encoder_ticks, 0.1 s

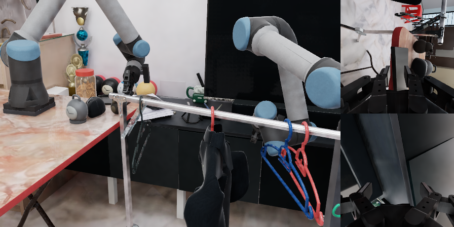R joints -139 -14 127 -255 -117 129, 355 -259 610, 82 12 -55, -56 25 -79, 84. L joints -223 -52 108 -90 -136 65, 260 301 752, -91 -13 -39, -39 -5 92, 26. Camera -1286 -336 1213, 91 26 -32, 27 -96 0
469,1888,3498,-853,718,3515,84,-486,1458,3278,1019,502,2783,26

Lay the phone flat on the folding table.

469,1888,3498,-853,718,3515,85,-516,1390,3331,925,559,2707,26
